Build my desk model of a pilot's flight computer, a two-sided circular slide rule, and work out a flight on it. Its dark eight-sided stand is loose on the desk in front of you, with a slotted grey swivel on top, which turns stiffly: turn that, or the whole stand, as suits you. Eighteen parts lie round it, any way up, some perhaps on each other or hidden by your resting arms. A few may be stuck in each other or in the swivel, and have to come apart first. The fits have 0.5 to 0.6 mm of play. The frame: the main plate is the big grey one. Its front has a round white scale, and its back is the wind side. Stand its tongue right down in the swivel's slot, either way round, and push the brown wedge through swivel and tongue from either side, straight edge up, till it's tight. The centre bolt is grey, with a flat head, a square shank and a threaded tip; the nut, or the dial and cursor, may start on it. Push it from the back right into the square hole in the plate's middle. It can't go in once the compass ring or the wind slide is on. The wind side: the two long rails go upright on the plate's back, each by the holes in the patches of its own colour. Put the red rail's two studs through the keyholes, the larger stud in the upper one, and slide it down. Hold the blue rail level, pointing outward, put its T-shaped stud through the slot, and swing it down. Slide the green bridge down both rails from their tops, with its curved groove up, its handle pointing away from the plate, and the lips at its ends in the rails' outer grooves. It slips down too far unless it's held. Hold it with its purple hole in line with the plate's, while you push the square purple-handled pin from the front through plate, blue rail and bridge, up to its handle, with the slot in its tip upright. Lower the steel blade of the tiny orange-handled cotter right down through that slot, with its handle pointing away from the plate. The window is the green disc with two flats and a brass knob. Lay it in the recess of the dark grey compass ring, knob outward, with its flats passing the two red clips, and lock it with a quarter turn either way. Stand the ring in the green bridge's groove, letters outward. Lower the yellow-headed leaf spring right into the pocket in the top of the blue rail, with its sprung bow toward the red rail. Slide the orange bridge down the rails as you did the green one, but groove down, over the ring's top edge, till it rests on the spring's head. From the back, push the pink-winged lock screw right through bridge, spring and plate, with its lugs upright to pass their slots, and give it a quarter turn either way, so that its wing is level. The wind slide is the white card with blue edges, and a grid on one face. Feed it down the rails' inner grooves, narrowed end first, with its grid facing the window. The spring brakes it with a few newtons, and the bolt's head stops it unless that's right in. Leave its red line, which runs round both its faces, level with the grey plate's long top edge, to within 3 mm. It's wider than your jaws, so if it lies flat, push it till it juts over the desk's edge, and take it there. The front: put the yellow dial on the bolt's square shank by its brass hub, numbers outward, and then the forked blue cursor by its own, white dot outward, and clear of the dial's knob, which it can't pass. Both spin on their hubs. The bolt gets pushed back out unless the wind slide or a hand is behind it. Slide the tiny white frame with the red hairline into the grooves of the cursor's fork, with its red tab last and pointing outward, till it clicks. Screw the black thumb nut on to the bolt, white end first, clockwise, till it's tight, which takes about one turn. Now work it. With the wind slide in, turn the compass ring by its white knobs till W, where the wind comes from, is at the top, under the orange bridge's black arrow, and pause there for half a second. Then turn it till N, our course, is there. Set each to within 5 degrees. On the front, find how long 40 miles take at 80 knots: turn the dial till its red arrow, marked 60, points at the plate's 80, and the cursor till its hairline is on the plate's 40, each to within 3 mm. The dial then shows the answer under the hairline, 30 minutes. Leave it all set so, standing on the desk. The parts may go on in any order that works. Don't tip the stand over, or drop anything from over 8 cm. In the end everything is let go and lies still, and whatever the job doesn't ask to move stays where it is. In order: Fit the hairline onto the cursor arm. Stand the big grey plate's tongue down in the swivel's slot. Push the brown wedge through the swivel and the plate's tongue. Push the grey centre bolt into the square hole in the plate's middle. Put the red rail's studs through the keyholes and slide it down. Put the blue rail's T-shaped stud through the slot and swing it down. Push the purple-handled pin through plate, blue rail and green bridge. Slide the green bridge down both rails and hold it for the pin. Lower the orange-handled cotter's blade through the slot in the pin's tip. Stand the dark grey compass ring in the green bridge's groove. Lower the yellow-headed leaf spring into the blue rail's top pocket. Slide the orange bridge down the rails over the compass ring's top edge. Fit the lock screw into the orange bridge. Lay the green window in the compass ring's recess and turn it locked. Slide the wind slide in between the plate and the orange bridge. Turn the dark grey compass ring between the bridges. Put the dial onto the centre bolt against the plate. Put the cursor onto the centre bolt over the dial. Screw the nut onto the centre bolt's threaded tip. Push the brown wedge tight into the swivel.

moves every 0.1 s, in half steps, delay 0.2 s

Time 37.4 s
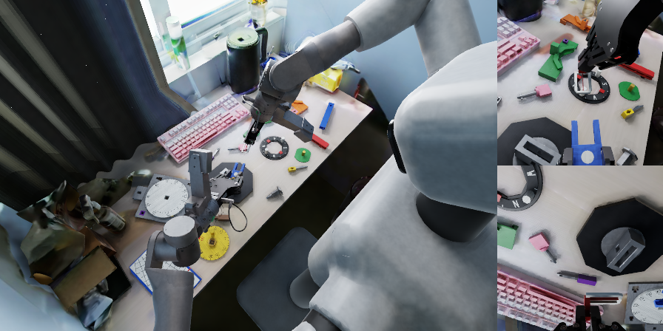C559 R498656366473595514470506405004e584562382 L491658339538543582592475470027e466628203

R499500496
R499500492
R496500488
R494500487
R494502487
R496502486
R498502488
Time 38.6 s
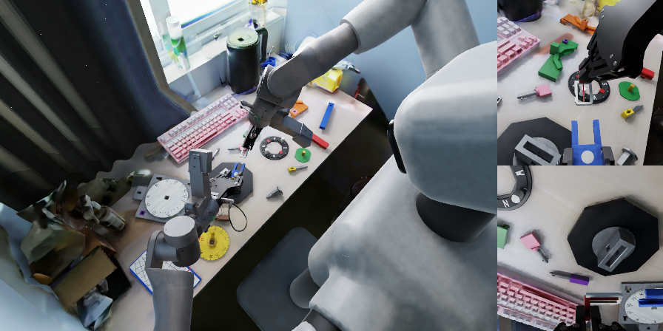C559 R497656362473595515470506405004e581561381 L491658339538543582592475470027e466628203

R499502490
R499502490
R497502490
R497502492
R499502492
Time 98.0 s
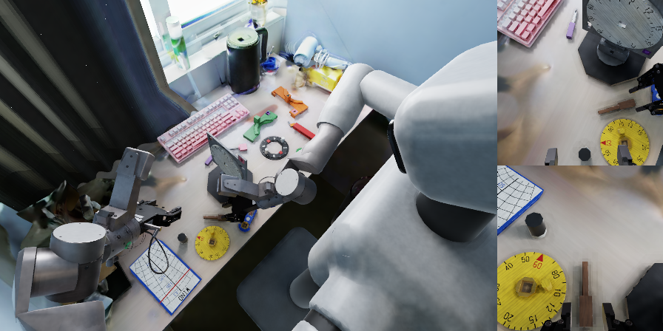C559 R480685320429571502502500600029e572615381 L451642308516579560596500473057e465594190

R508510499
R508508499
R506506499
R506504497
R508504497
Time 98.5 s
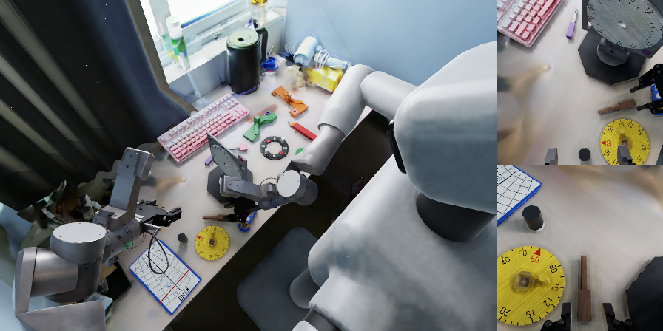C559 R482687321429571502502499600029e573616381 L451642308516579560596500473057e465594190

R510506499
R508506499
R508506499
R508506497
R508504497
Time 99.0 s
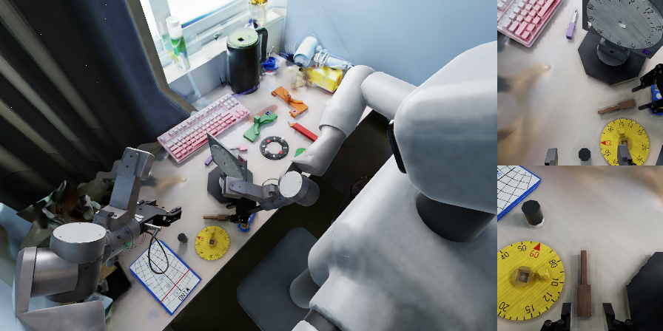C559 R483689321429571502502499600029e574616381 L451642308516579560596500473057e465594190

R508504497
R508504499
R508504499
R504502499
hold
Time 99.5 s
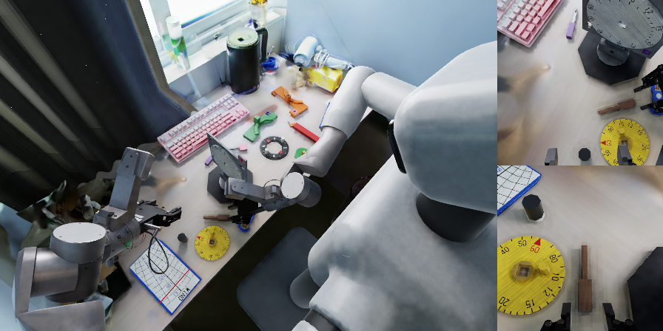C559 R485690321429571502502500600029e574617381 L451642308516579560596500473057e465594190

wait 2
R498504498
R492508499
R488514500
R486514500
R486514500
R488512500
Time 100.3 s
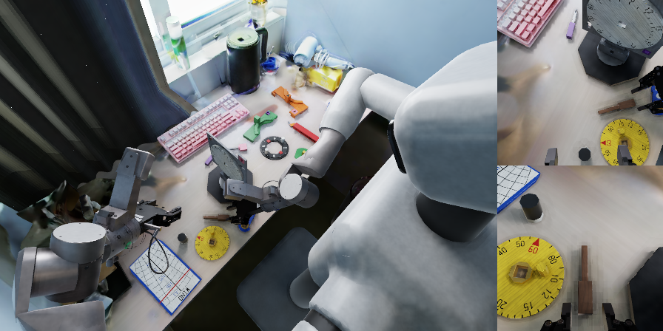C559 R483692321429571502502500600029e574618381 L451642308516579560596500473057e465594190

R490510499
R492510499
R490510499
R492510499
R492508499502500502500
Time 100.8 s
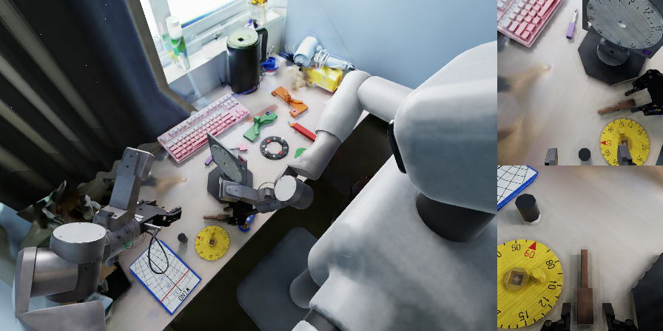C559 R481695321429571502502500600029e572619379 L451642308516579560596500473057e465594190

R494506499
R494506499
R494506499
R494506499
R494506499
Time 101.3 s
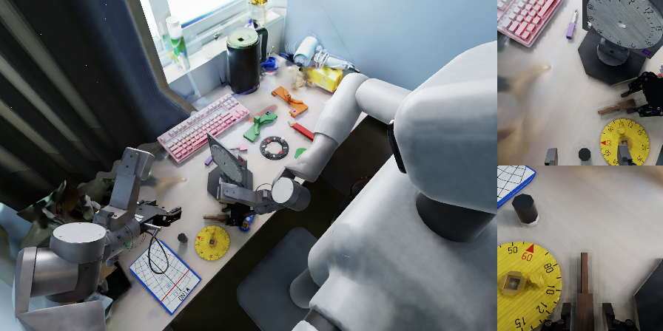C559 R479696321429570502502499600029e571620378 L451642308516579560596500473057e465594190

R494506499
R494506499
R494506499
R494506499
R496504499
